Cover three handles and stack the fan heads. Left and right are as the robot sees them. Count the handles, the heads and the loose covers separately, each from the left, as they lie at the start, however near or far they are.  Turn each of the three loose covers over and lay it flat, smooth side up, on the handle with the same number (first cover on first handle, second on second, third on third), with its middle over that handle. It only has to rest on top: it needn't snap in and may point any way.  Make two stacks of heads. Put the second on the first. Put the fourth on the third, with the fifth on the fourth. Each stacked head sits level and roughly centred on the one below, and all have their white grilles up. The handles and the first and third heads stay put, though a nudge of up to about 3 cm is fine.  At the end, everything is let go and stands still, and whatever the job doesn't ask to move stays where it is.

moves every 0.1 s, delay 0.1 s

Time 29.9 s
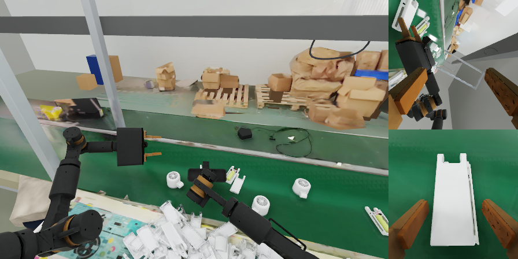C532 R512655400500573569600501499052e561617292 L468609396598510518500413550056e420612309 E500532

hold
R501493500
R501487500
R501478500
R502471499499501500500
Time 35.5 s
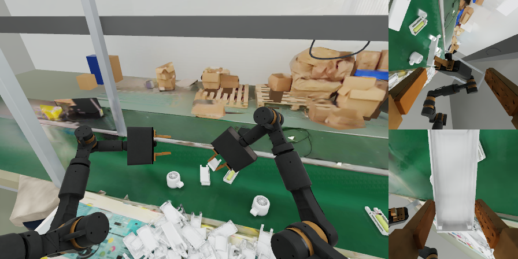C532 R515623386432572514558565451037e568607307 L478608396598511518501413549056e426611309 E500532

R464476499499500527490
R464476500499500527490
R465477499499501526490
R465477498499501526490
R471481499499500522490e495508491
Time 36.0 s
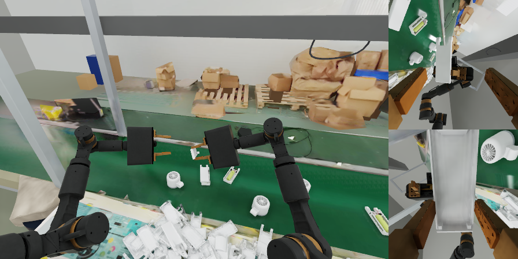C532 R498610386407533516521584450037e565611302 L478609396598511518501413549056e426611309 E500532

R477486499499500517490e499506495
R486492499499500510490
R491496499500500506490
R496497500500500503490
hold
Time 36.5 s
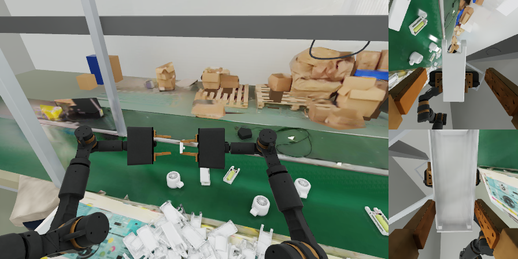C532 R488604386402510515501586450037e563613299 L478609396598511518501413549056e426611309 E500532

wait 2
B500496495
B500492489
B500487484
B499484483
B499483480
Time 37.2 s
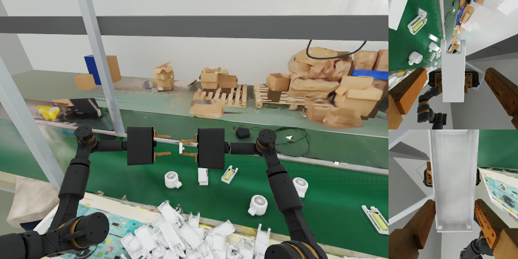C533 R487608384402510517500586450037e560617297 L477612394598511517502413549056e423615308 E500532

B499483480
B500484480
B500484480
B500484480
B499483480
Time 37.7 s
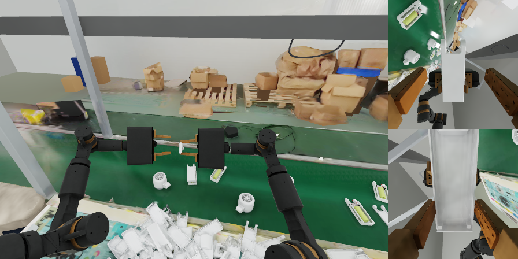C532 R491604384402510517500586450037e563613296 L481608394598511516502413549056e427611308 E500532

B499483479
B499483479
B500483479
B500483480
B500483480
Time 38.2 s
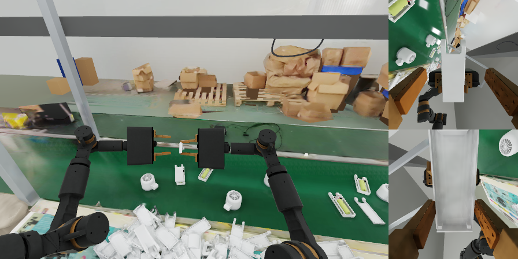C533 R489606386402510516500586450037e562615298 L479610396598511517502413549056e426613309 E500532

B500483480
B499484480
B499484480
B499484480
B499483480
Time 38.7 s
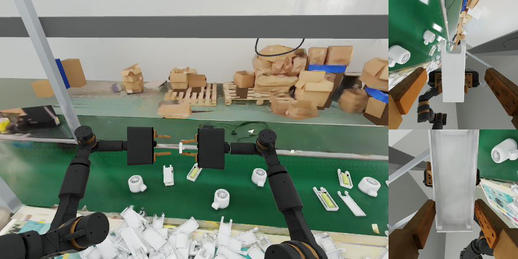C532 R490605384402510516500586450037e563614297 L479609394598511517502413549056e426612307 E500532

B500483480
B500483479
B500483479
B500484479
B499484480
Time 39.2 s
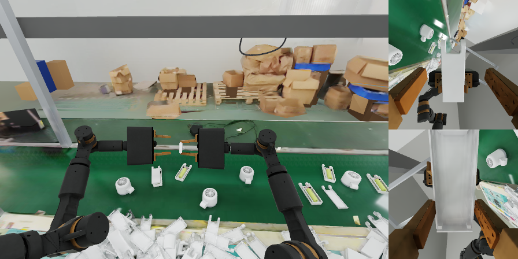C532 R489603383402510516500586450037e562613295 L478608393598511517502413549056e425611306 E500532

B499484480
B499483480
B499483480
B499483480
B499483480
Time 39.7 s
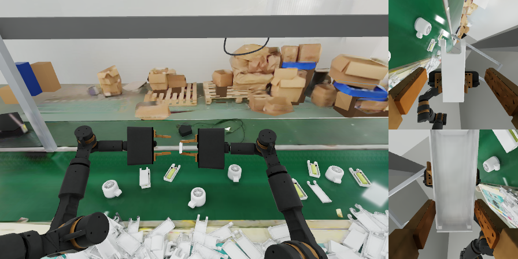C533 R490606385402510518499586450037e561616296 L480611395598511515502413549056e425614309 E500532

B499484480
B498484480
B498484480
B498484480
B498483479
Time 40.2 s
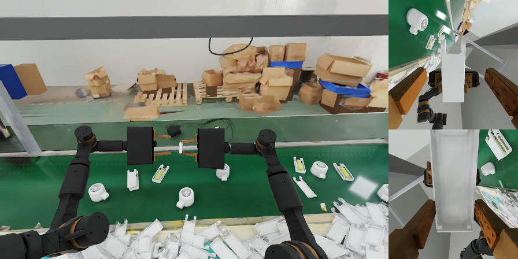C533 R488607384402510516500586450037e561617296 L477612394598511517502413549056e424615307 E500532

B498483479
B498483479
B499483479
B501484480
B502484480
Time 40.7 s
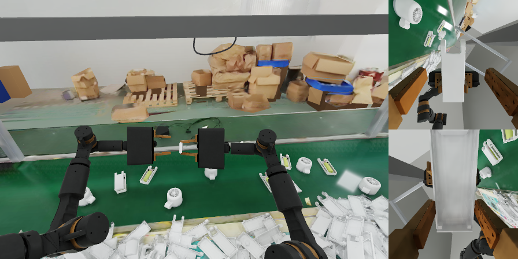C533 R490606384402510517500586450037e562615296 L479610394598511516502413549056e426613307 E500532

B503484480
B504484480
B505484480
B505484480
B505484480
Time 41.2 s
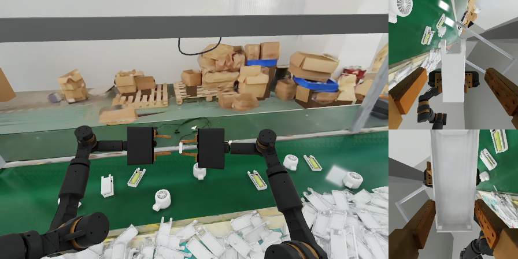C533 R491609390402510518499586450037e563619301 L480614400598511516502413549056e426617314 E500532

B505484480
B505484480
B506484480
B506485480
B506485479
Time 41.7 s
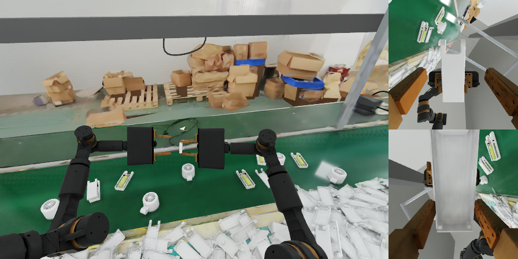C532 R490605387402510517500586450037e562614299 L479610397598511516502413549056e426612310 E500532

B505485479
B505484479
B505484480
B506484480
B506484480
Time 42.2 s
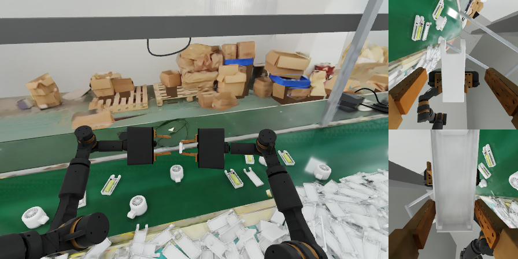C532 R485605389402510517500586450037e557614301 L475609399598511516502413549056e421612313 E500532

B506484480
B506484480
B505484480
B505485480
B505485479
